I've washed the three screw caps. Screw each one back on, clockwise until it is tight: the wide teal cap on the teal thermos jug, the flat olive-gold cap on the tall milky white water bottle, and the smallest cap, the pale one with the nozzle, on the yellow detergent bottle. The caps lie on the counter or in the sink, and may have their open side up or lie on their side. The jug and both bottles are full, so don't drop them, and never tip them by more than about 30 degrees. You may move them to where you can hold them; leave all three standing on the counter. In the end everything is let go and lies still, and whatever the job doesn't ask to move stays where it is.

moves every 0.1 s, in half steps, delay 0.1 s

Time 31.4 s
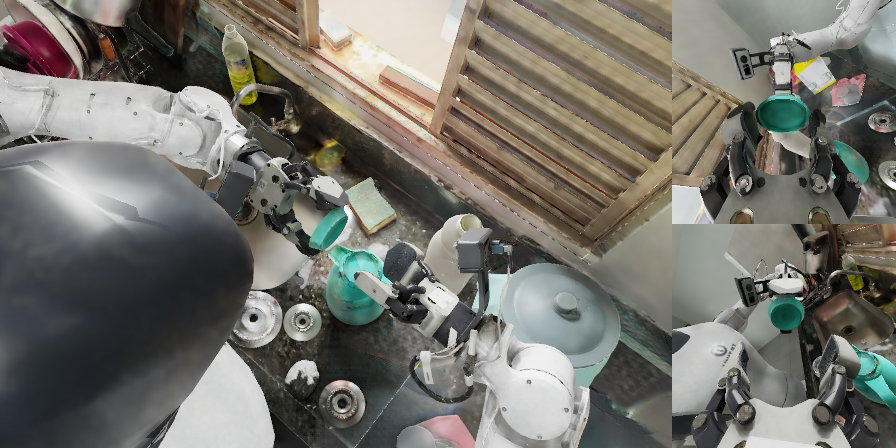C567 R509663304423500564546571554099e540702199 L497663314577501437454570445067e370652357

R494500505500500500494
R487502512500500500494
R472502523500500500495
R460502531
R456500532
R459500532
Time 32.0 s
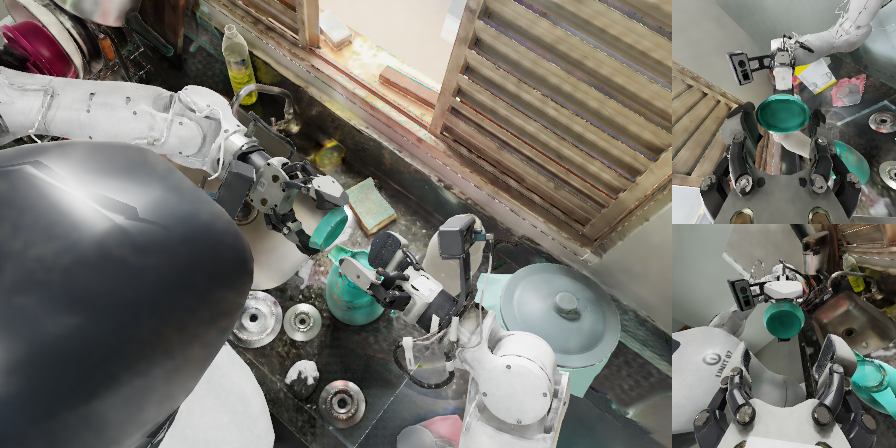C567 R503664309424501565546571554093e539703202 L497663314577500437455570445067e370652357

R466498525
R471498521
R481498515
R487500509
R494500505500500500460
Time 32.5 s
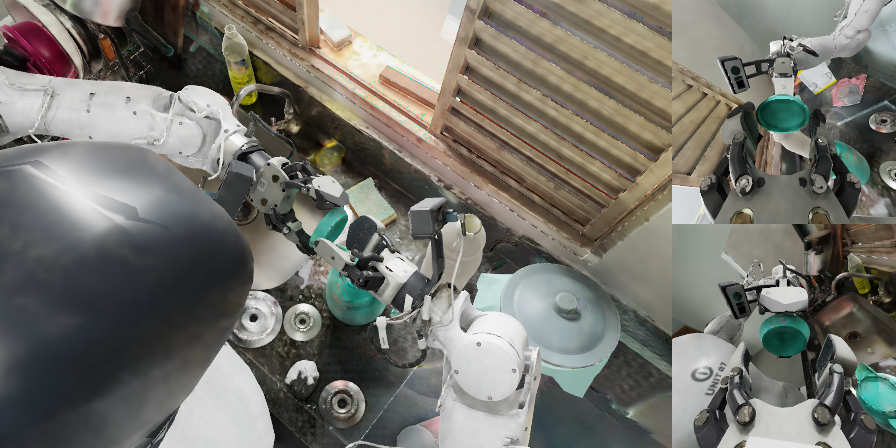C567 R496664315423500564546570554093e539704208 L497663314577500437455570445067e370652357

R497500503499498501460
R500498500499500501460
R500500500500500500460
R500500500500500500460
R500500500500500500460
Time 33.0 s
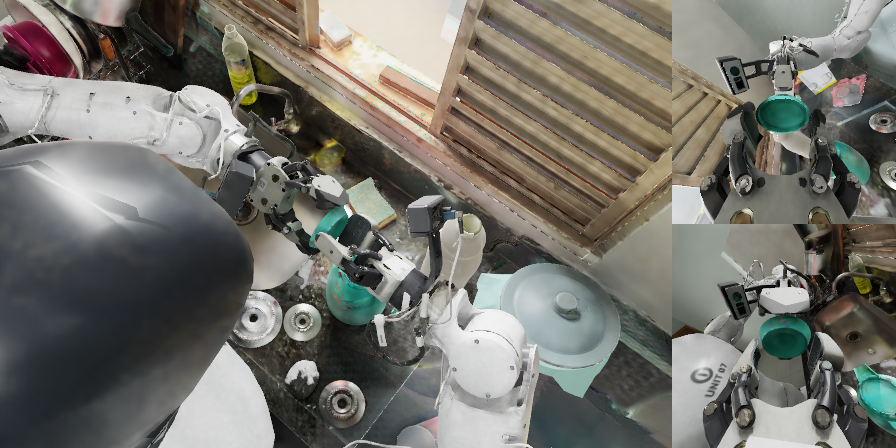C567 R496664315423501564546571554067e539705208 L497663314577500437455570445067e370652357

hold
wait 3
L499502499500500500515
L499502499500500500515
L500500500500500500513
hold
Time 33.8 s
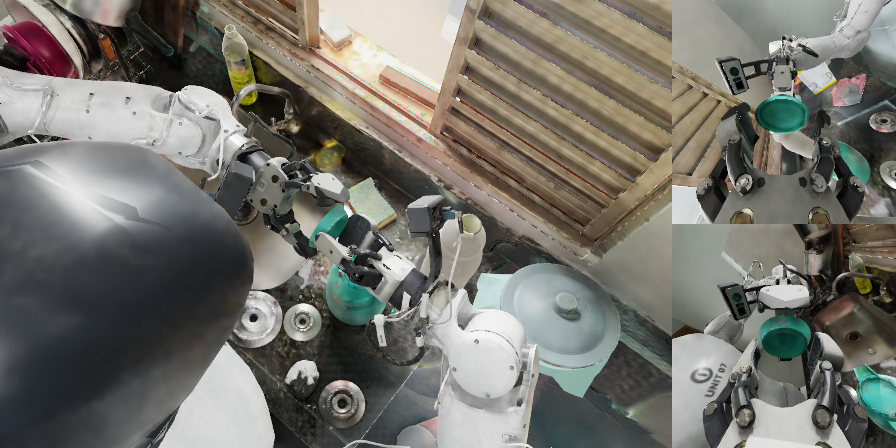C567 R495664315423501564546570554067e538705208 L497663314577500437455571445079e370652357

hold
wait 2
L499500501500500500510
L497500503500500500510
R503500500 L482502516500500500506
R503500500 L469502525
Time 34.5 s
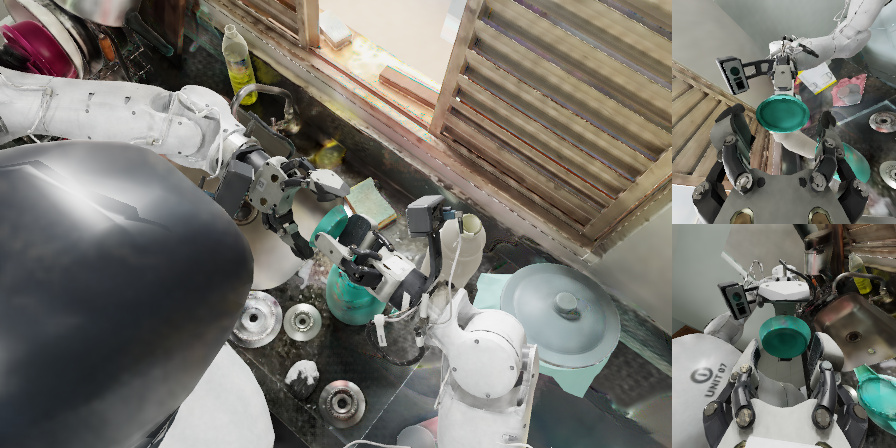C567 R496664315423500564545571554067e539704209 L495663315577500436455571445090e368651356

R510508496493498495490 L471508540499494511500
R517514492489494491490 L478514541498490521500
R524528500480490478490 L498518537498480534500
R527544506470486467490 L516524529496474544500
R526552511464484457490 L515524522495472545500
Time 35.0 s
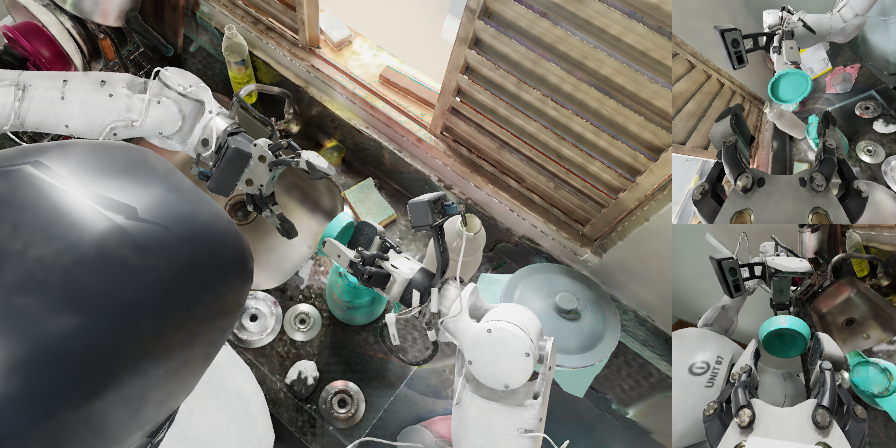C567 R499670314420520556551572547067e544698213 L493668325583518447447556436090e362648353

R522556515463484453490e558414558 L510524523493468546500
R518554514464486449490e552408558 L502524523491466546500
R521560508466488445490 L496522522492466545500
R520552504469490445490 L486524523494464544500
R516548499470490446490 L481522520492462542500e510496505
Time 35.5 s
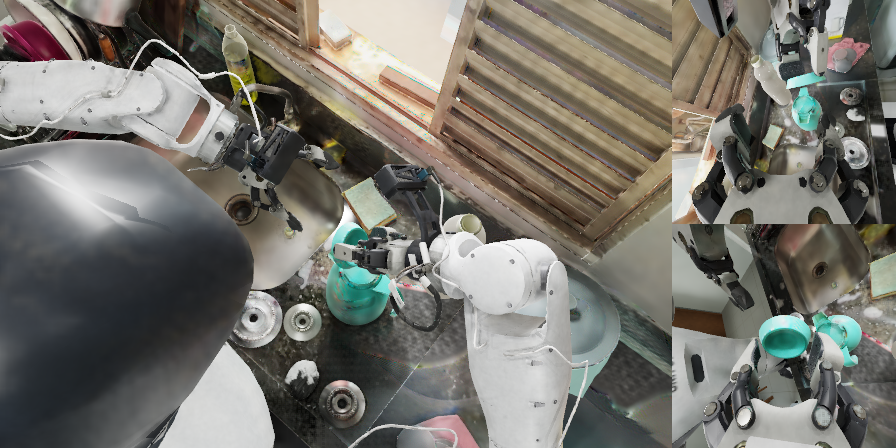C567 R504685315432565535573559534067e554680225 L493675332582548470452529417090e363645354

R520542495474492445490 L472522520491462541500e511498506
R524540491476494446490 L469524520491462541500
R523534490479496447490 L465526521492460542500
R525530488479496447490 L462524521492460539500
R523524487480496448490e478380541 L456528523492460539500
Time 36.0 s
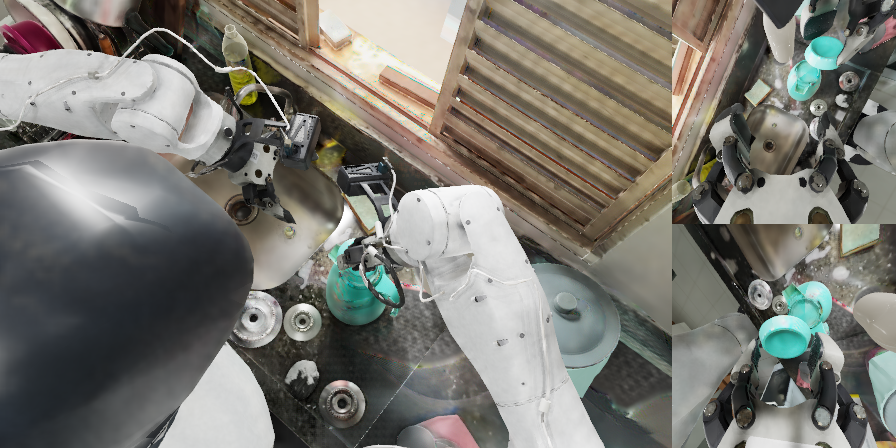C567 R508696313472595511593524529067e557651236 L484683339562578494484505401090e368642356

R523520487480498448490 L453534526492458542500
R522514491485500460490 L453538529494460538500
R516508497490500474490 L453540529495462537500
R510502499496500487490 L464534522497472527500
R506500500e487462501 L477522516499484517500
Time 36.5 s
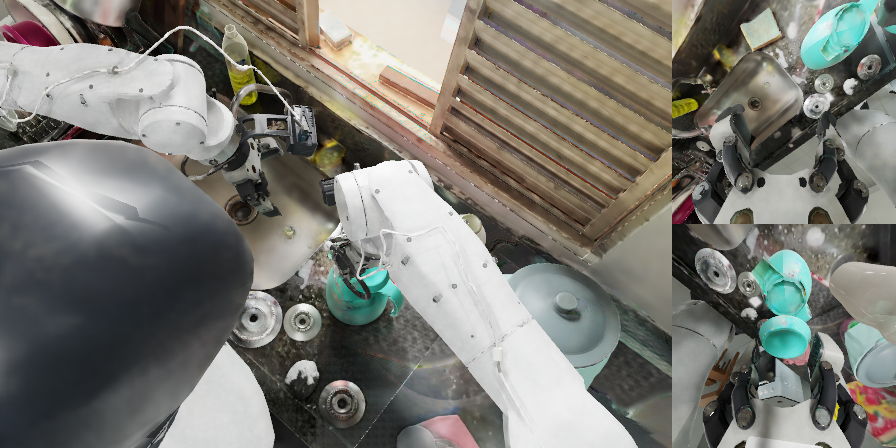C567 R512700311499600500596501528067e552633244 L473692346535594505516500401090e373640358

Re490470498 L488512508500492508500
R506498500 L498502504
hold
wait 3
R498506504
R497510508
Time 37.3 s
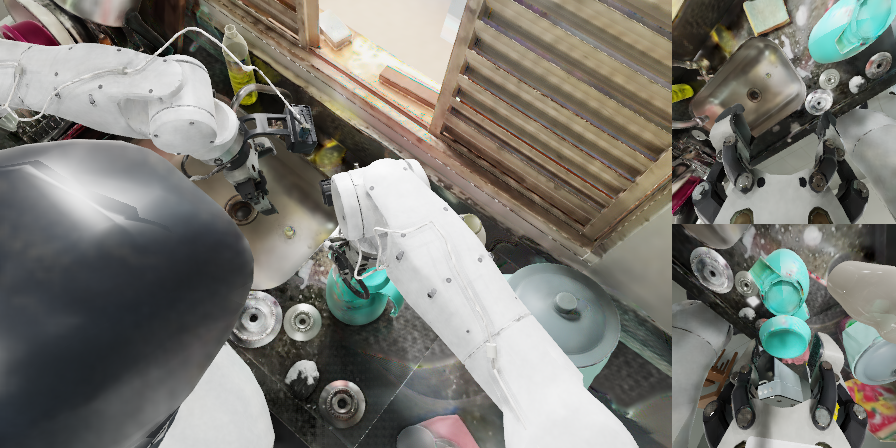C567 R512700311501600500596499528067e550629245 L471694347529595507522500402090e375640358

R493524520e483484520
R490534528e476482530
R496538525
R495542521
R497542511
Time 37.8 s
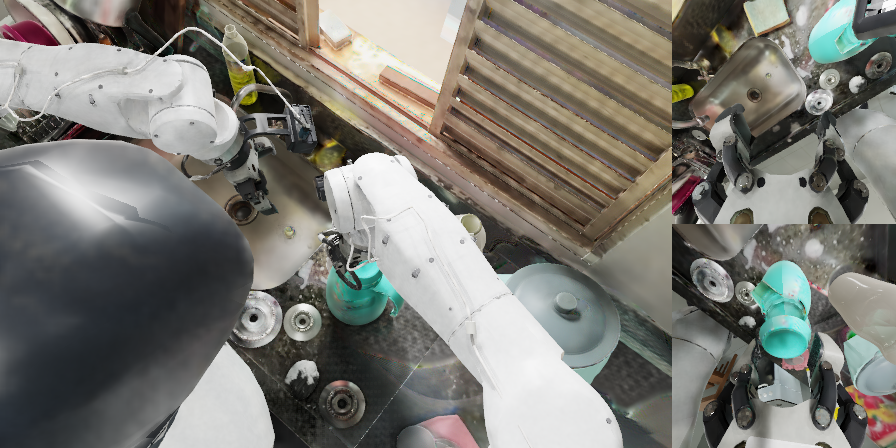C567 R510707316501600500596499528067e547627250 L471694347529595507522500402090e375640358

R498536504e487492515
R501524501e487482509
R507510502
R504504502
hold
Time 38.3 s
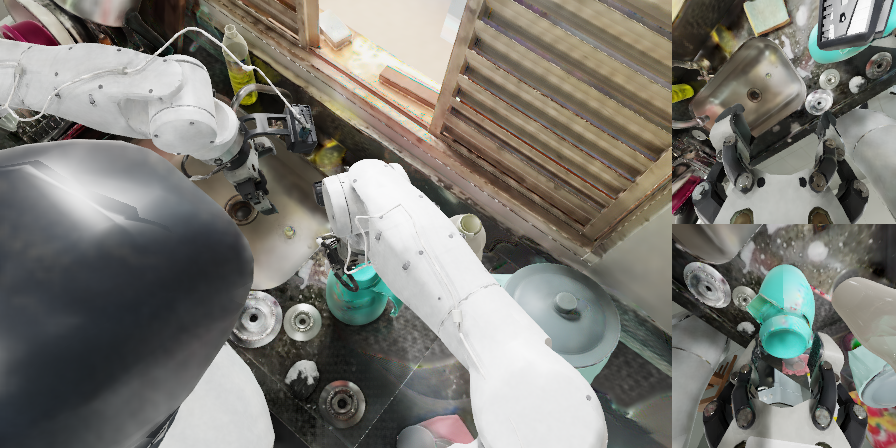C567 R509713317501600500596499528067e545627252 L471694347529595507522500402090e375640358

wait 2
R501502501
R501506501
R501508501
R500510500e491488505
R500510500e488484505
R503506500
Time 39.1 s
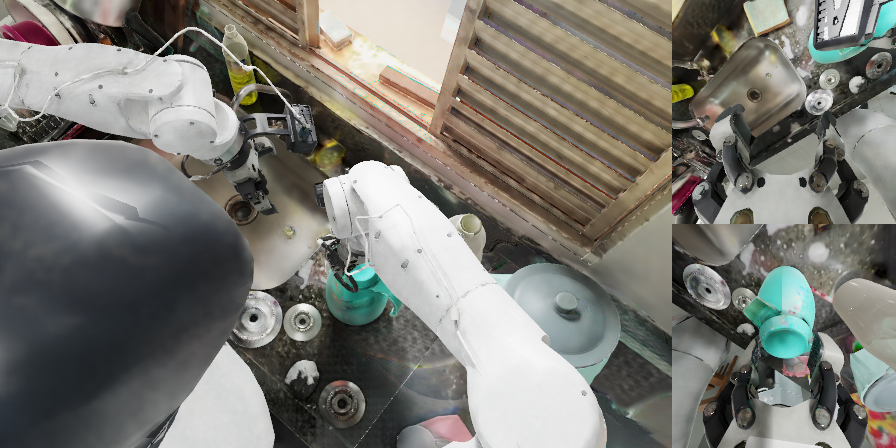C567 R509715318500600500596500528067e544627253 L471694347529595507522500402090e375640358

R501506499
R500500500
hold
R500498500
hold
R500500500500500500517
R500500500500500500517
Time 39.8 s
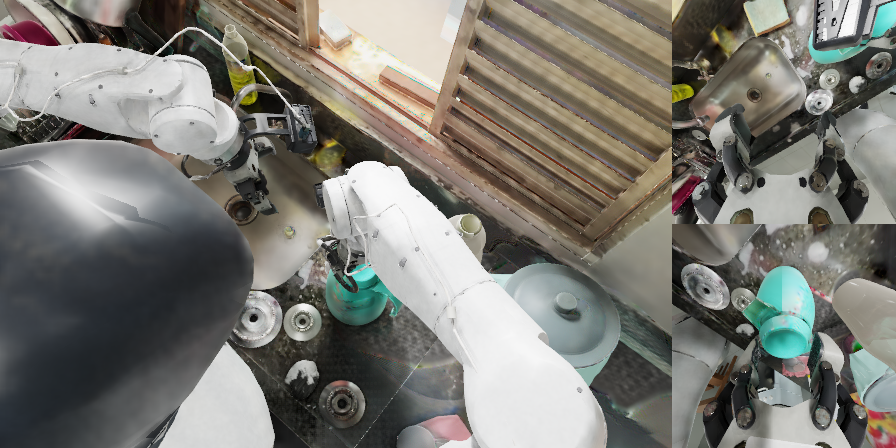C567 R509715318501600500596499528067e544626253 L471694347529595507522500402090e375640358

R500500500500500500515
hold
hold
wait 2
R501488499
R501478499
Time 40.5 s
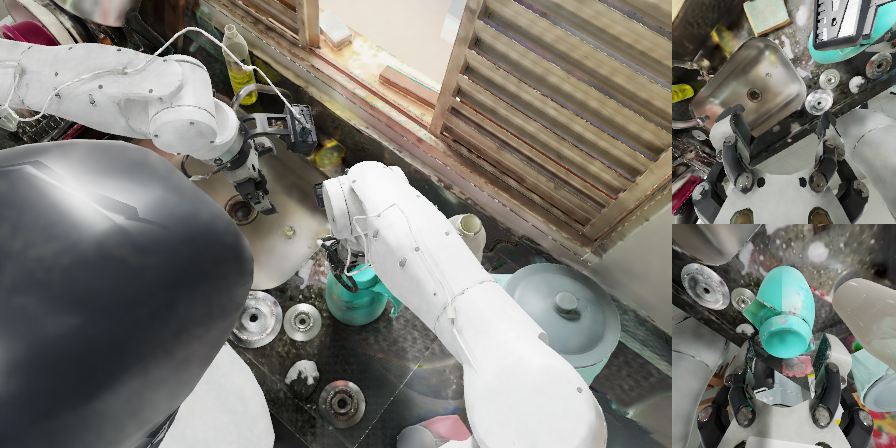C567 R509715318501600500596499528083e544625252 L471694347529595507522500402090e375639358

R506462483503504503490
R514450468505508506490
R532462444511514509479 Le497482497
R542478424515518511484e553494379 Le497478497
R546518420522518510474 L513504491
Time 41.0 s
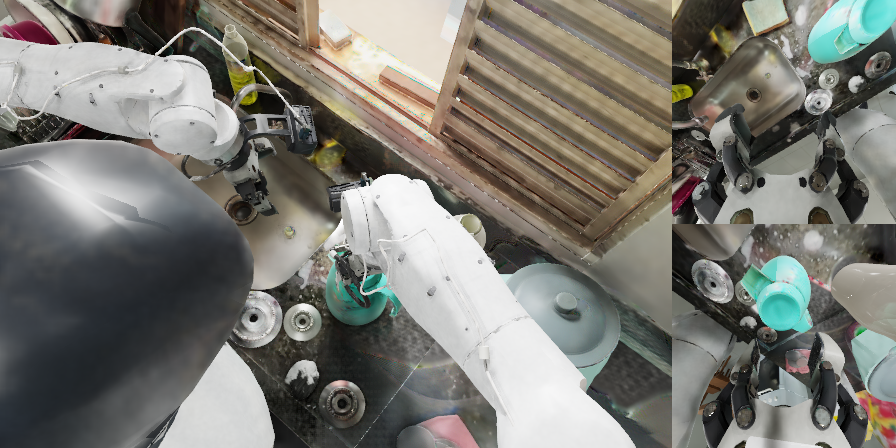C567 R515707307495600507598503520060e551624236 L471694348529595507521501402090e378638359

R547546427529516509482 L529508476
R537580437536516507477 L559516452
R528598453545518505485 L581522437
R510604461548520505487e516610380 L594528422
R500598470551522502494e502612395 L597530420
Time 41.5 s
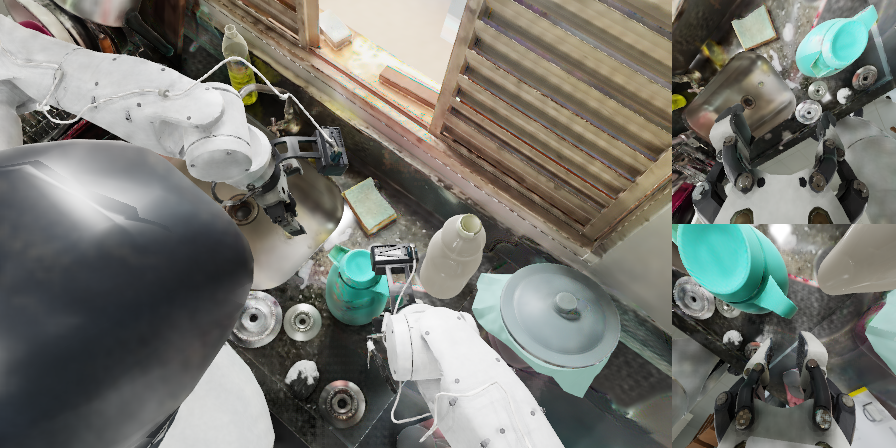C567 R525722298496591542600501507030e560636207 L485697337530595507522500402090e392637361

R490580477550522501500 L594530422
R485566478545522499500 L591528428
R487548485543520499500 L565522449
R485540484538518498500 L541518468
R489528488536518495500 L519512491
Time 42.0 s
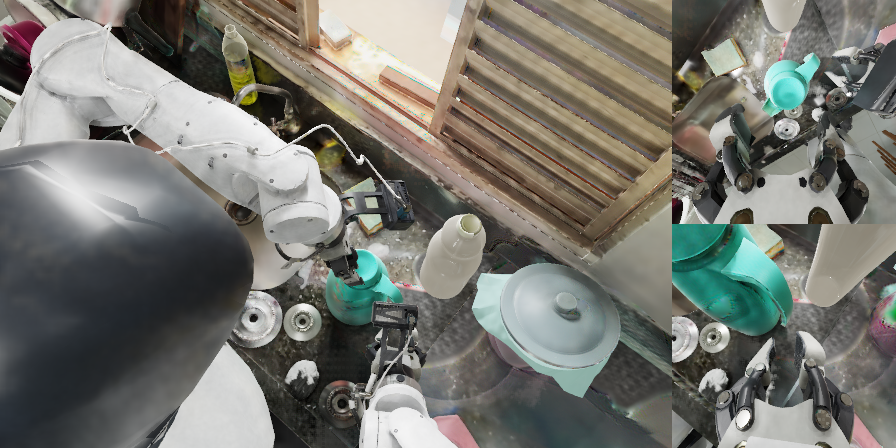C567 R525735297510561578599499488026e559657193 L506702320530595506521499402090e419639358

R488524489533516495500 L504508502
R486514494534514496500e487572506 L498504507
R487510495533516495500e481578503 L497504506e497478497
R490506495531516493500 L497504506e497476497
R489502497531514493500 L498502510
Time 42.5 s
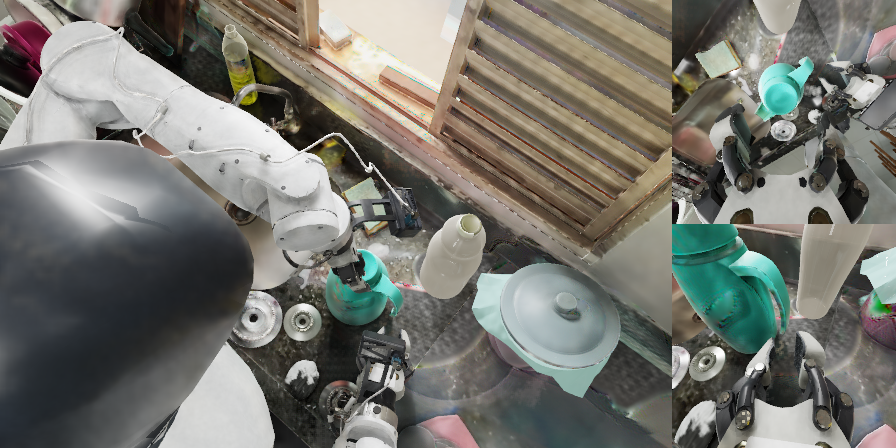C567 R523736297527527592596499472026e556673195 L507703319529595506521499402090e422638357

R492502497523510495500 L498502504
R492504497514506498500
R499504499507504499500
R501504499
R501502499
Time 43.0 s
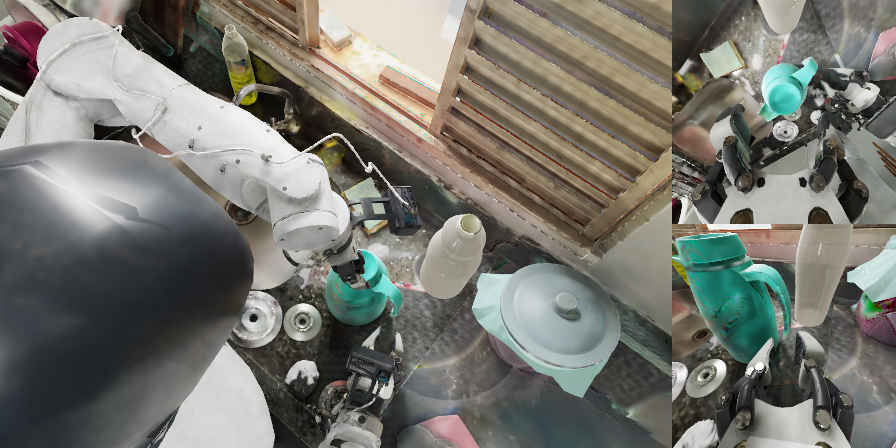C567 R522736297533515593594500467026e553683196 L507703319529595507522500402090e422636357

hold
hold
R503502506
R505502512
R510504526
R515504538
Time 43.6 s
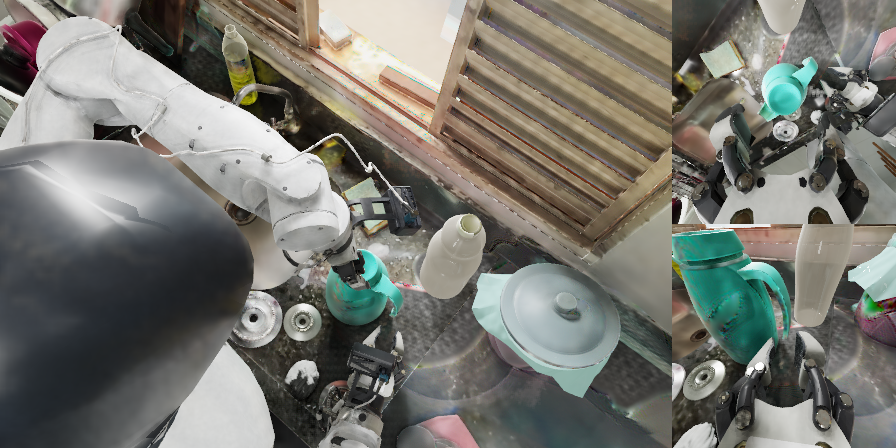C567 R523737298533515593594500467026e553683197 L507703319529595507522500402090e422636357

R516502542
R515502540
R511500530
R509500522
R505500512501500499474e496506498
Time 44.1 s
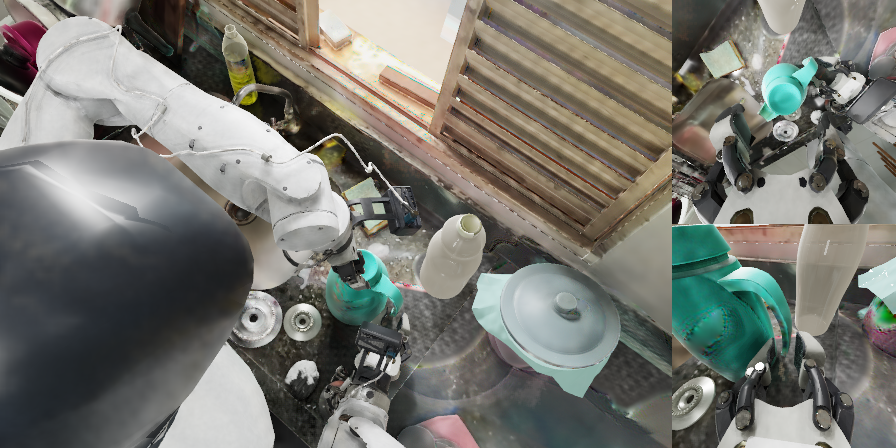C567 R526738307533515593594500467026e553684202 L507703319529595507522500402090e422636357

R503498506501500499474e496506493
R500502500499500501486
R499502499499500501488
R499502499500500500488
R499502499500500500489
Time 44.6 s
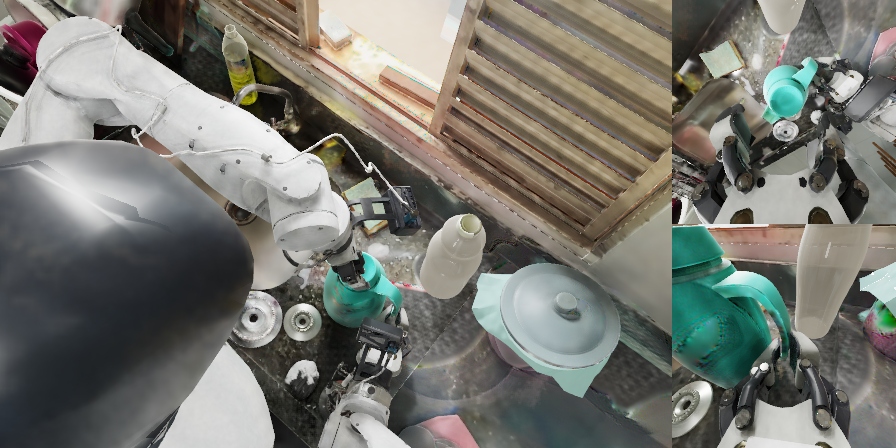C567 R526738308533514593594500467012e553685202 L507703319529595507522500402090e422636357

hold
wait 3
L499506499
L499512496
L500530494500498500500
L502542493
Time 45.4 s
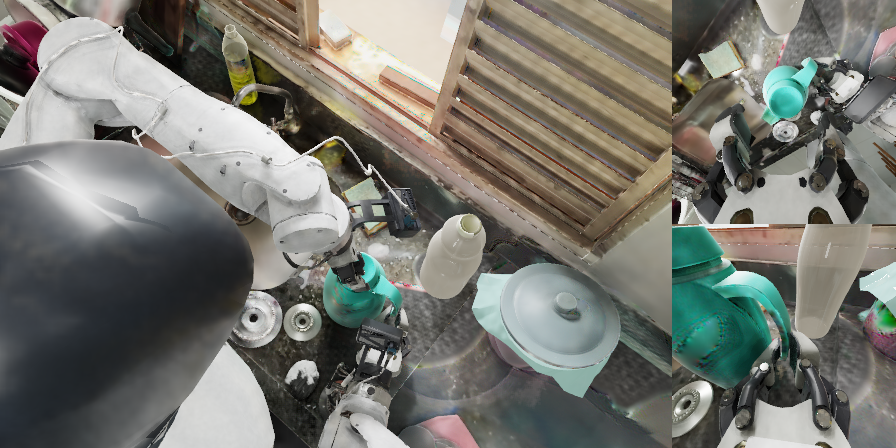C567 R526738308533514593594500467012e553685202 L507705319530595507522500402090e422637357

L500546494
L503542497499498501500
L501530501
L500518503
L500508503500498500460
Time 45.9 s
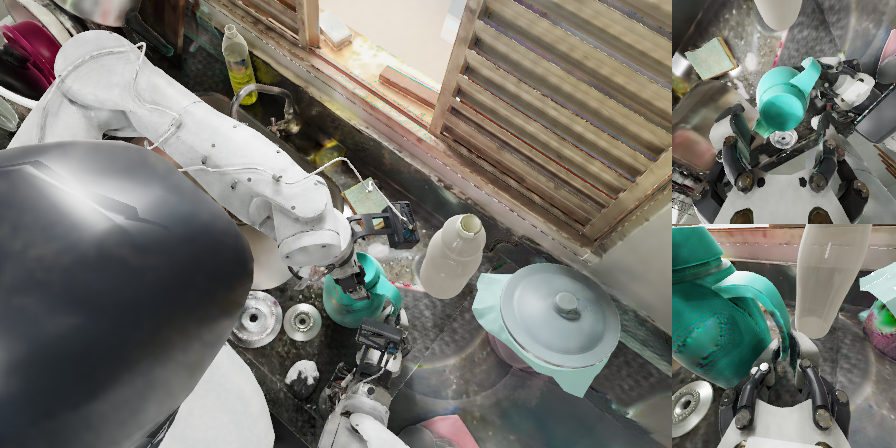C567 R526738308533514593594500467012e553685202 L508713318529595507522500402090e424642357

L501504501500498500460
L501502501500498500460
L501502501499500501460
L500502500499500501460
L499502501500498500460
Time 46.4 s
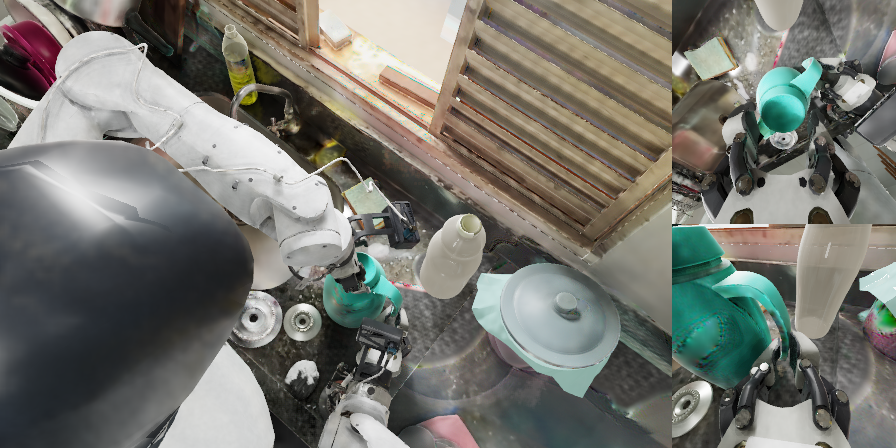C567 R526738308533514593594500467012e553685202 L508713318529595507522500403065e424642357

hold
hold
hold
hold
L500502500500508500490
L500502500500516500490
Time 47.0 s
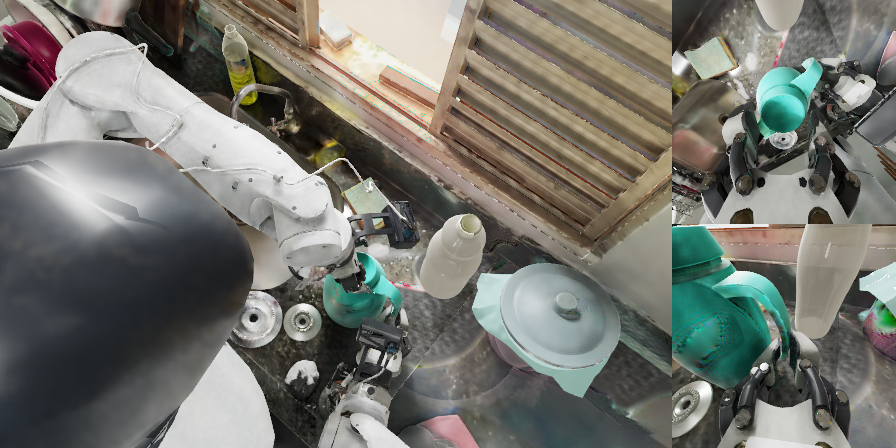C567 R527738308533514593594500466012e553685202 L508713318530595506521500402065e424642357

L499502501500528500490
L499502501500536500490
L500500503500538500490
L500500503500538500490
L500500503500538500490
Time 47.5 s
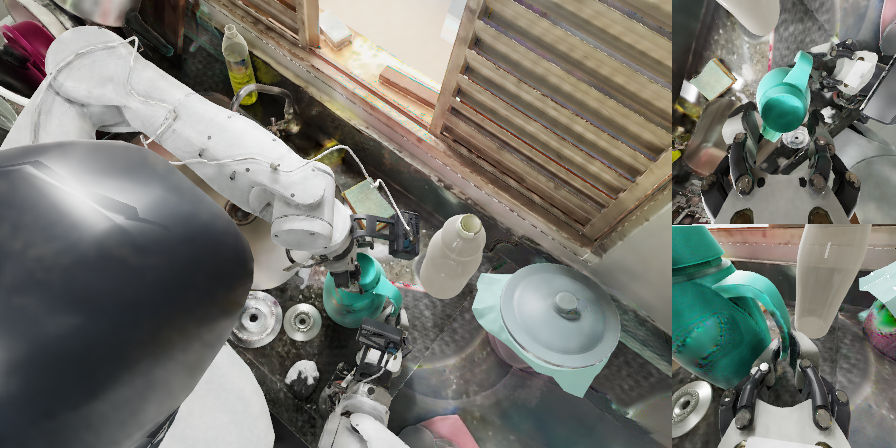C567 R527738308533514593594500466012e553685202 L508713318530595498493500400065e421641358

L499500501500536500490
L500502503500536500490
L500502503501536501490e497514503
L501502507501536499490e497516503
L503506506500536500490
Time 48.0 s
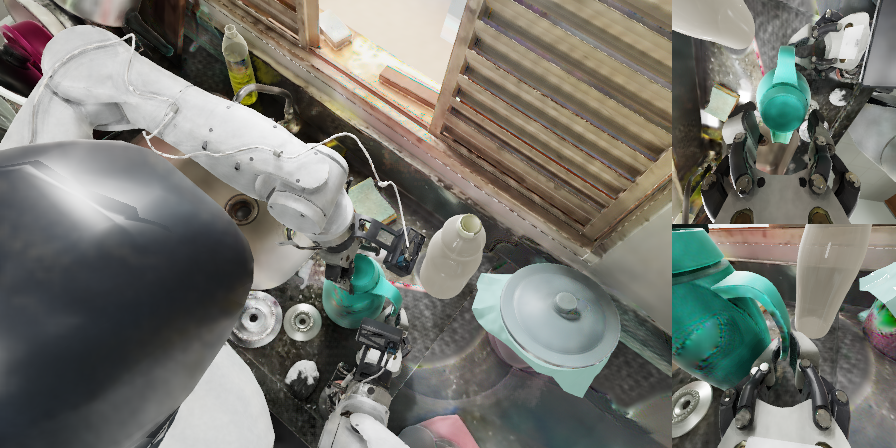C567 R526738308533514593594500467012e553685202 L508714317527595486455500411065e420642358

L503506506500536500490
L503508506501534499490
L503506506500534500490
L503506506500536500490
L503506506500536500490e510516496
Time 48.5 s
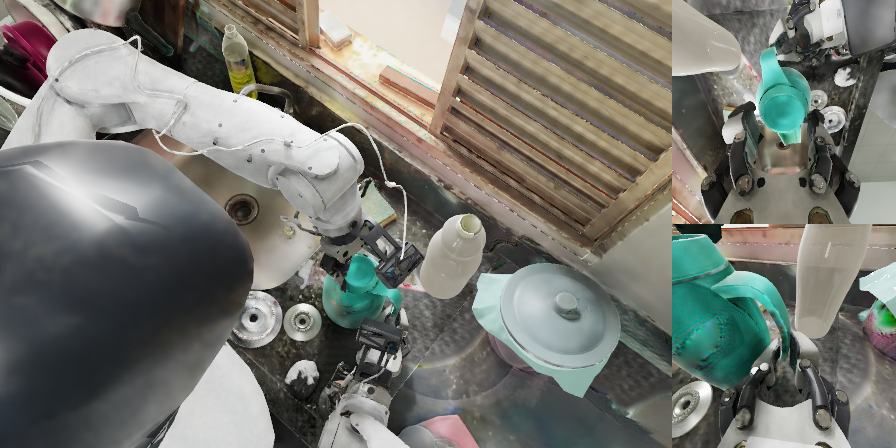C567 R527738308533514593594500466012e553685202 L508715317521595477427500432065e421643358

L501504504500536500490e513518496
L501504504500534500490
L501504504501534501490
L501504504501536501490
L503504503501536499490
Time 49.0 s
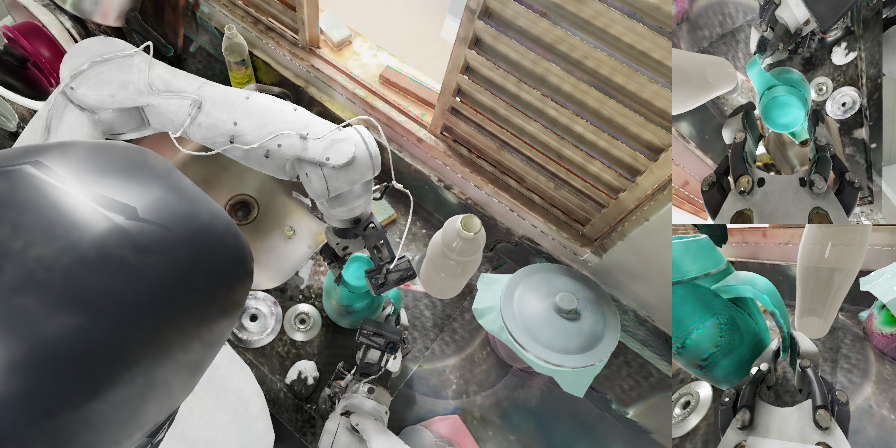C567 R526738308533514593594500467012e553685202 L508715317513595472410500457065e424645357

L503504503501520499490
L503502503
L503502503
L501500504
L500500500
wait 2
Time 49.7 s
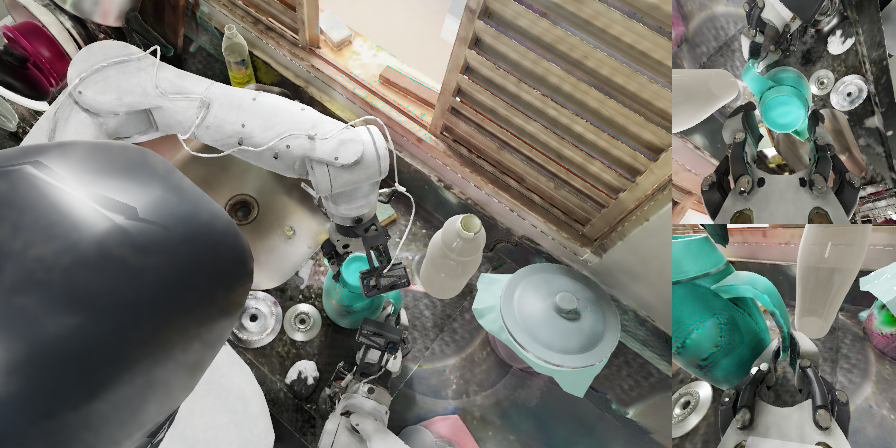C567 R526738308533514593594500466012e553685202 L508715317510595471405500469065e426645356

hold
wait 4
L500500500500500500514
L500500500500500500511
L500500500500500500509
hold
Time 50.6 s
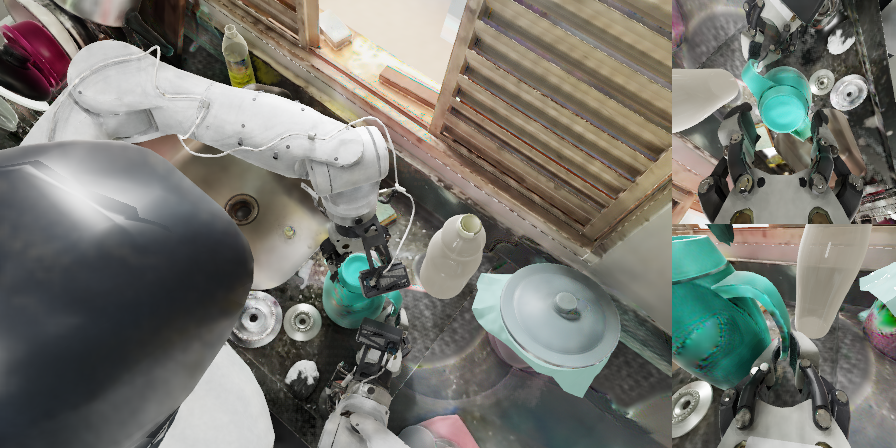C567 R526738308533514593594500466012e553685202 L508715317509595471405500469074e426645356

hold
hold
L500500500500480500511
L500500500500460500511
L496498504500440500507
L497498503500426500500
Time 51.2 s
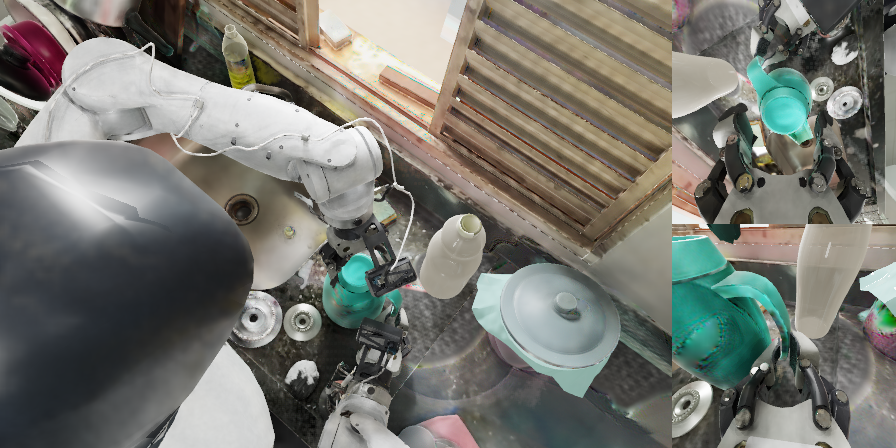C567 R526738308533514593594500467012e553685202 L509715317516595473414500450084e424645357

L496498501501422501500
L493498498501424501500e481518506
L494498497500424500500e488522505
L496500493497422500500
L495500494499422501500
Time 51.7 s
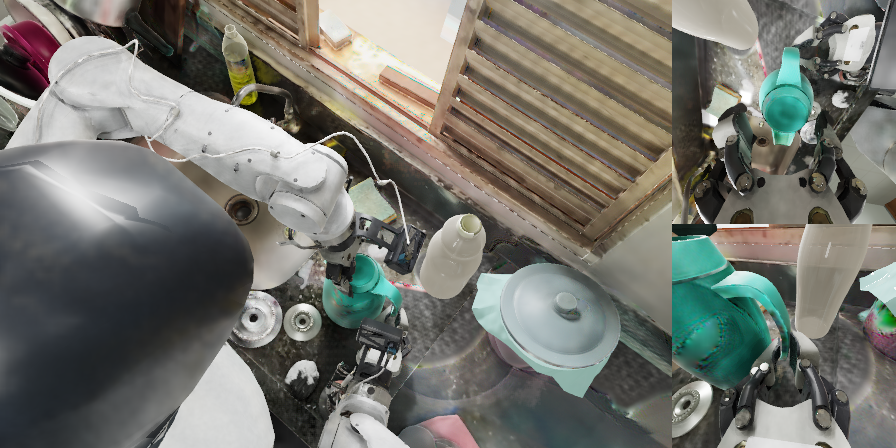C567 R526738308533514593594500467012e553685202 L509715318529595491470500405084e420647358

L496500493499424501500
L496500490500440500493
L498500491500454500493
L499500493499476499460
L500500494497494500460
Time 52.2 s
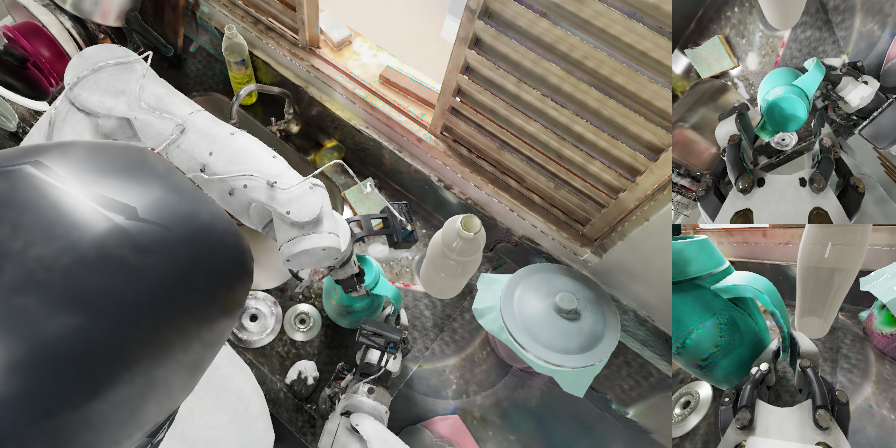C567 R526738308533514593594500467012e553685202 L508715318530595508525501403073e424649357

L499500499499500501460
L500500500499500501460
L500500500500500500460
L499500499500500500460
hold
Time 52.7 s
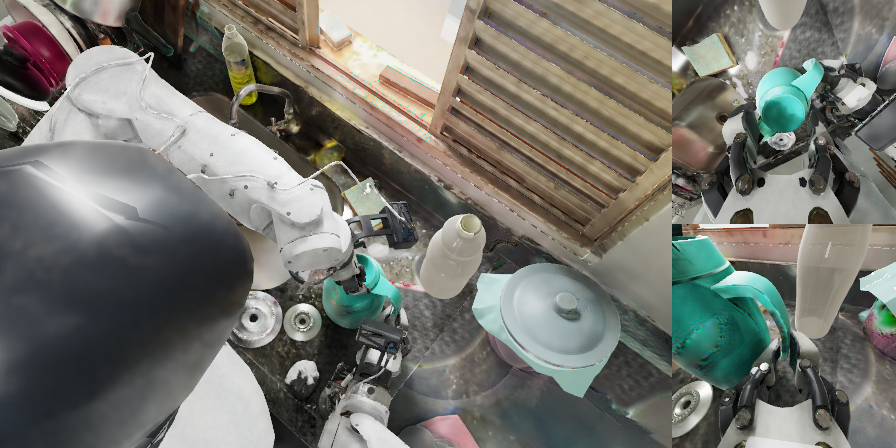C567 R526738308533514593594500467012e553685202 L508714318530595508526500404064e424649357

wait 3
L500500500500508500490
L500504500500516500490
L499504501500522500490
L499506501500524500490
L499504501501524501490
L499504501501522501490
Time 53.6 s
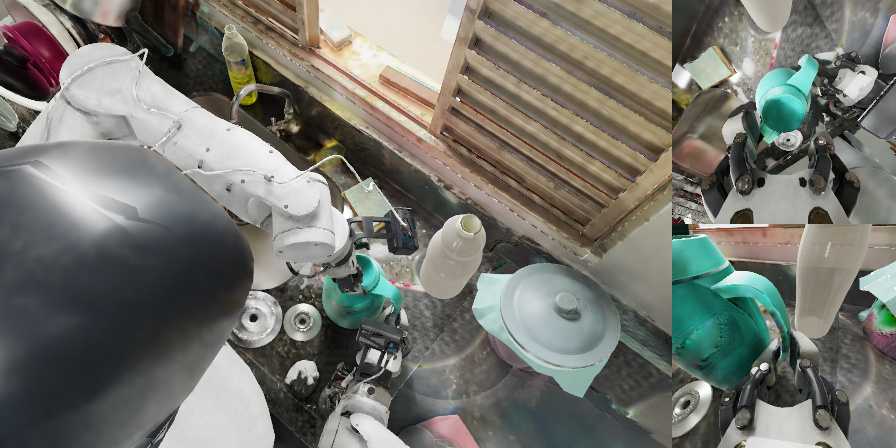C567 R527738308533514593594500467012e553685202 L508714317531595503510500400064e422649358

L499504501500522500490
L499504501499522501490
L498504504500522503490
L498502504501522501490
L498502504500522500490
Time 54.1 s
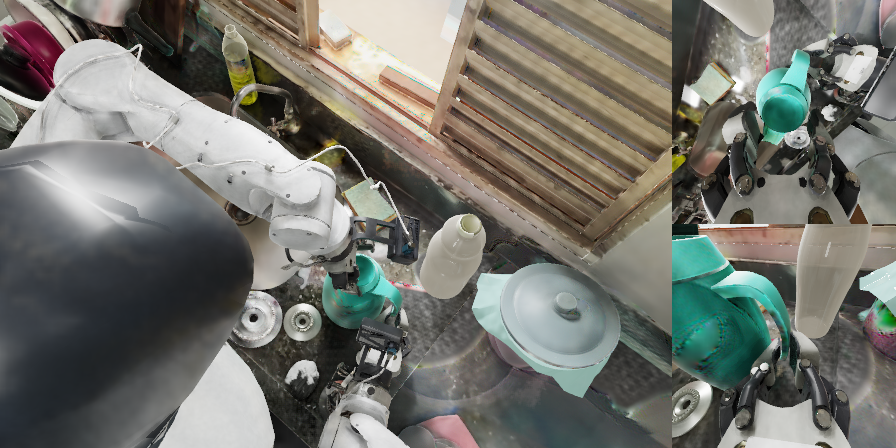C567 R526738308533514593594500467012e553685202 L508714317530595496487500401064e420648358

L500504503500522500490
L501504504500522500490
L498504504500522500490
L498504504500522500490
L500504506501522501490
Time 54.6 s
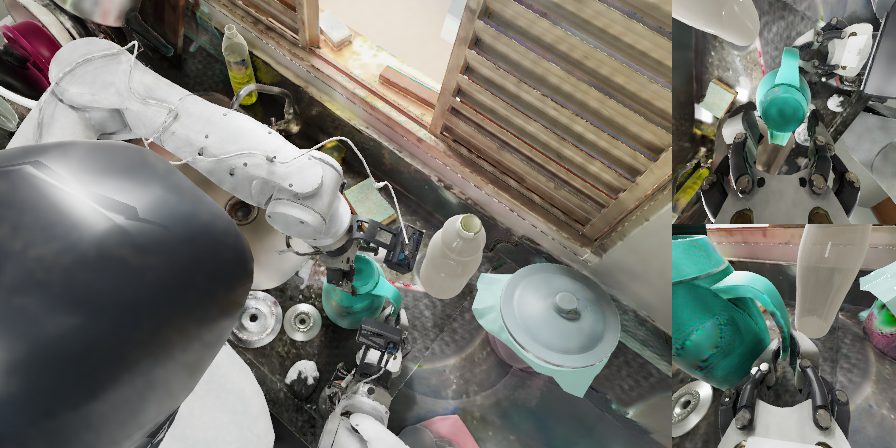C567 R526738308533514593594500467011e553685202 L508714317529595490468500405064e419647359

L501504504501522501490
L501504504501522501490
L501502504500522500490
L501502504500522500490
L501502504500522500490
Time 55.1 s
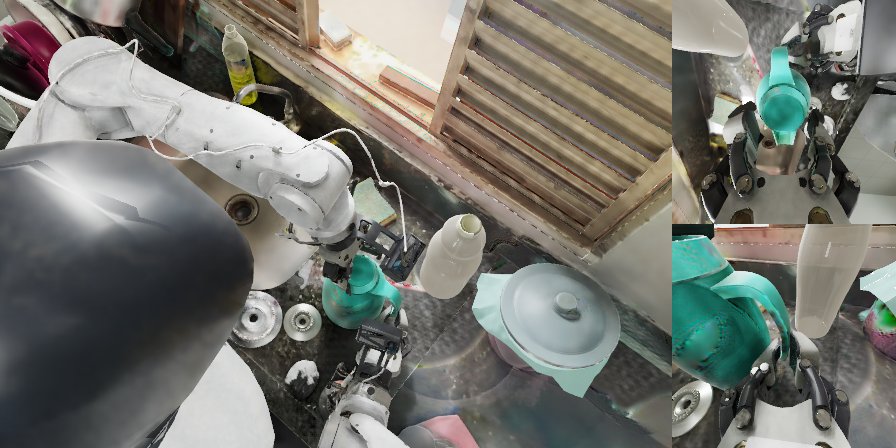C567 R526738308533514593594500467011e553685202 L508714317526595483447499415064e419647359

L501504504503522500490
L501506504503522500490
L501506504500524500490
L500500500500500500490
L500500500500500500490
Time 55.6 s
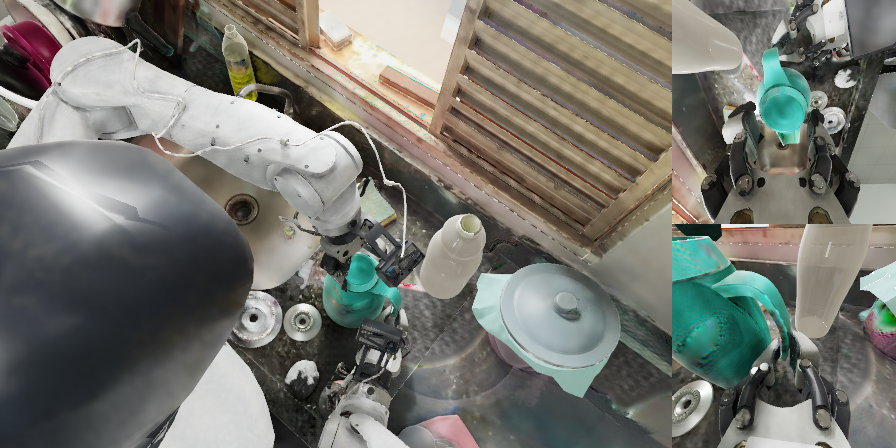C567 R526738308533514593594500467012e553685202 L508714317524595480435500424064e420647358

L499500501
hold
hold
hold
R501500501500500500514 L499500501500500500516
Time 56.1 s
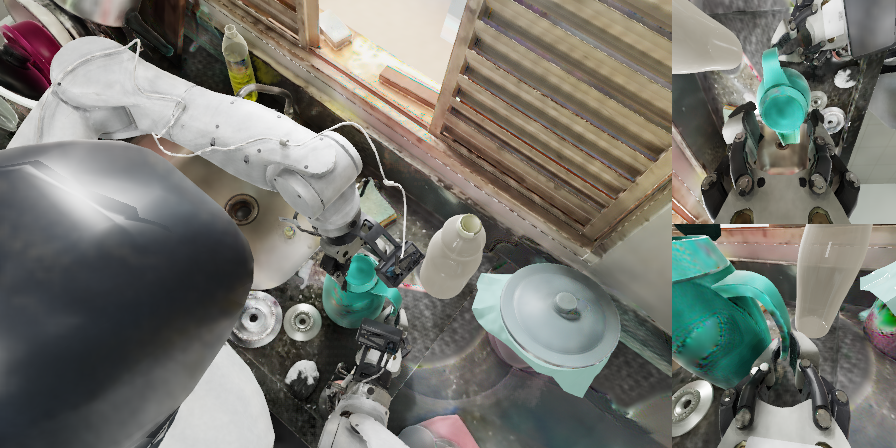C567 R526738308533514593594500467012e553685202 L508714317523595479434500425064e420647358

R501500501500500500510 L500500500500500500516
R503498500500500500508 L500500500500500500514
R503492503
R503492503
R503492503
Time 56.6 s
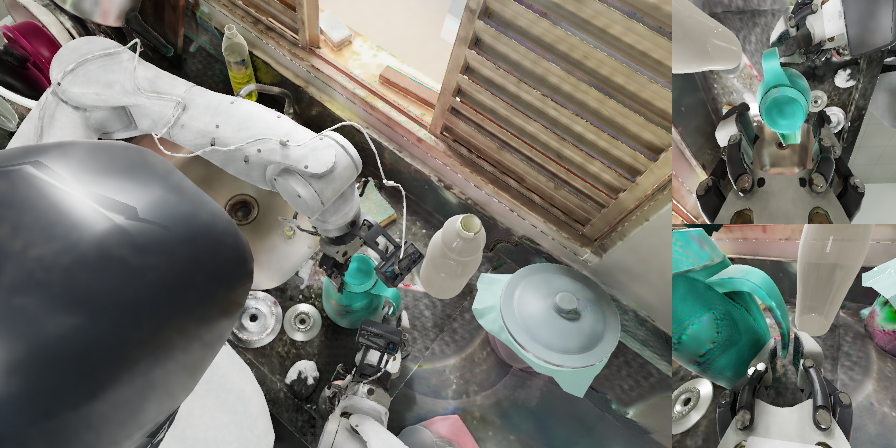C567 R526739307533515593594500467021e553685202 L508715317523595479434500425078e420646358

R501494501
R500496497 L500488500
R499496493 L500478500
R493496477 L491466511
R486498464 L481458520501498499500
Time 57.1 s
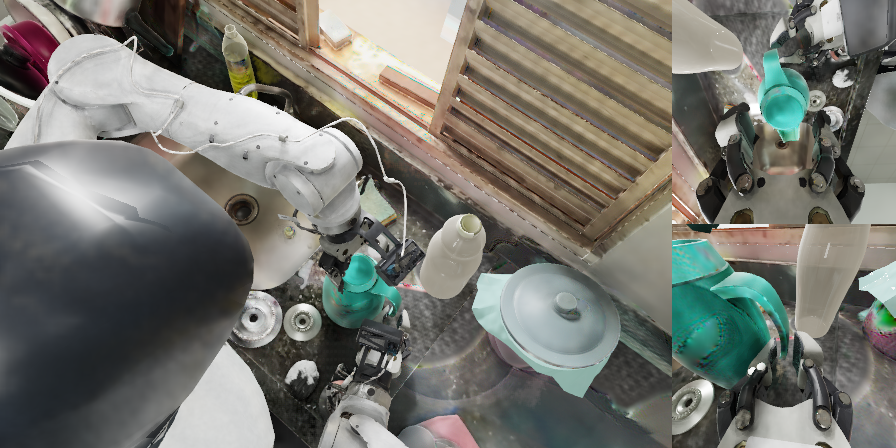C567 R526737307533514593594500467021e553684201 L508712317523595479434500425078e418645359

R480510454490494498506 L460472545500494497492
R480518451480490496506 L439492561499490496492
R484528458468482491507 L426528573497482497488
R483534469460476488500e519446483 L421556571496480498492
R490526480455472484505e519440488 L426582564493474498489
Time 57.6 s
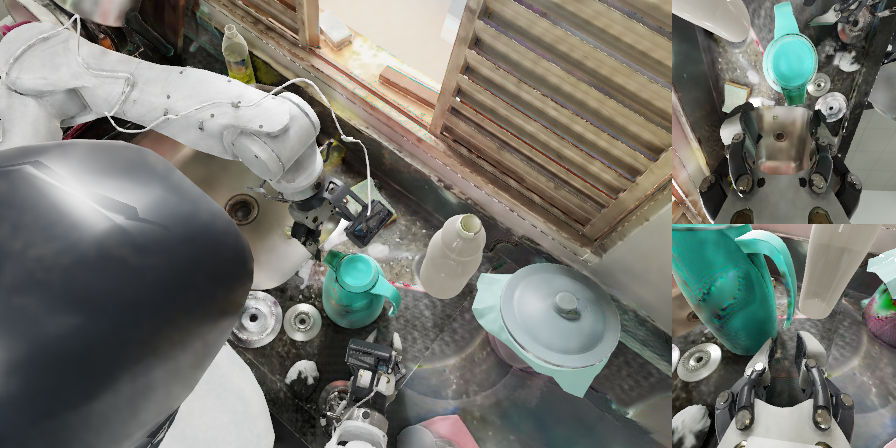C567 R521742296524529592597491477028e555677197 L495710331528594481441501419067e402645362

R491518484455472484500 L435594559493470498492
R496502490457470482505 L442606552493466498489
R495492494457468482500 L451612550494464497493e437558484
R499476499457468480506 L457618547496462496492e446562482
R496466501457464480500e508446509 L461620546496460493500
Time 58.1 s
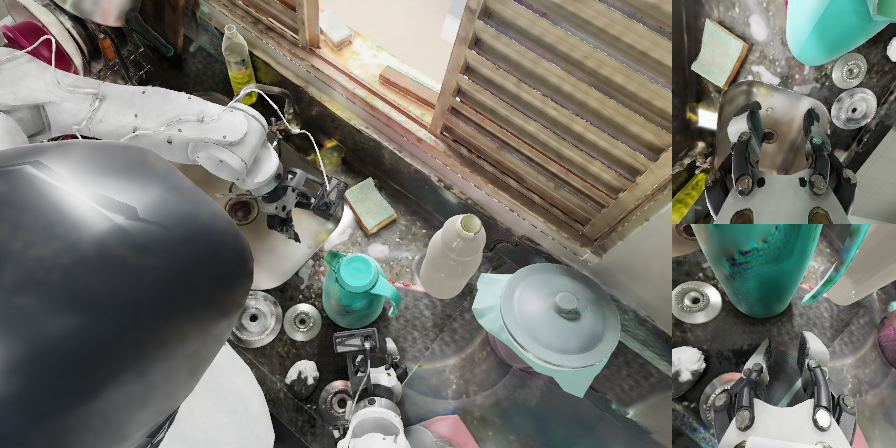C567 R518746291507565576596475512035e560661197 L483734347538592487466501406052e383655360

R494450503458460481506e505448509 L462620548498460491500
R497440506461460484500 L462622551499460490500
R493428507464458484506 L462622551499462490500
R491422505464456484505 L459622550499464490500
R486412505467452487505 L461616543498470491500e490560474
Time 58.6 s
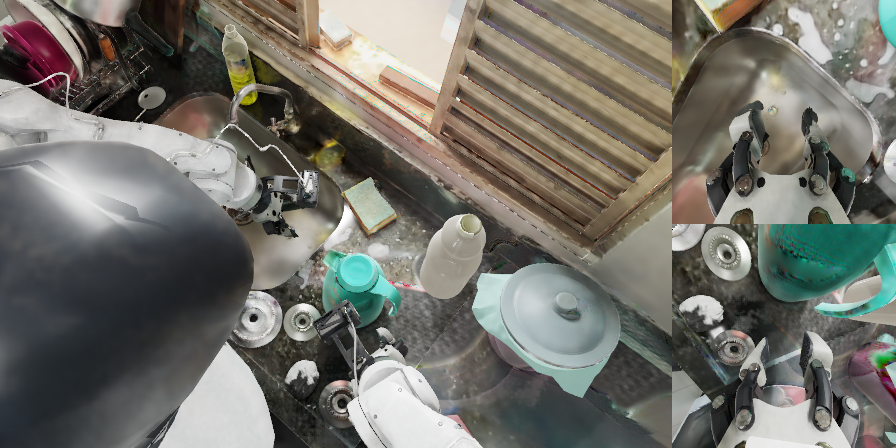C567 R514733288494591540577479561045e561645205 L475764362552585504504502400048e376668355

R483404505469450490500e495442548 L463610539498474491500e494562473
R476394506472448493500e491448549 L472582528496480493500
R466388507476448495500 L476558519497488497500
R457382509483450496500 L490526509
R453380510487454495500 L494512500
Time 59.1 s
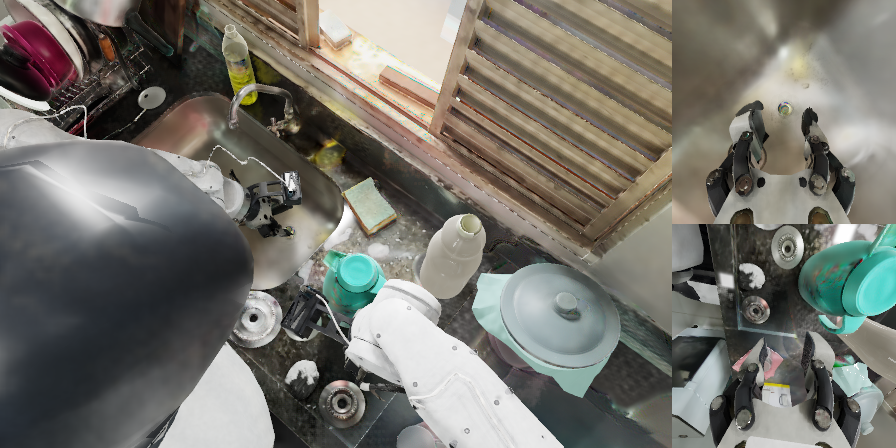C567 R507711286486598511543496590047e559631216 L470781369556582510518500402048e375677352

R452386516493462495500 L499504496
R452392519499466496500 L499502499
R465422515500478497500 L499502499
R477448513503486497500
R490476507501494499500
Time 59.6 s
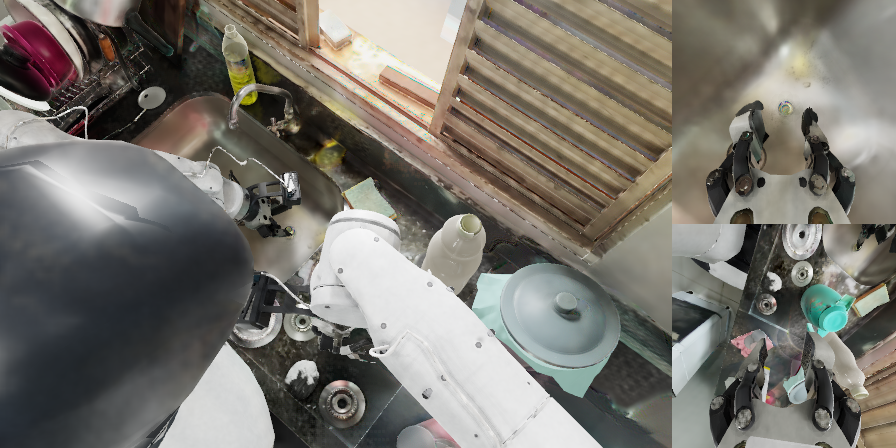C567 R495686289487599502514500599047e551615225 L470781369556582510518500402048e375678351

R496490504e489484499
Re493488498
hold
hold
hold
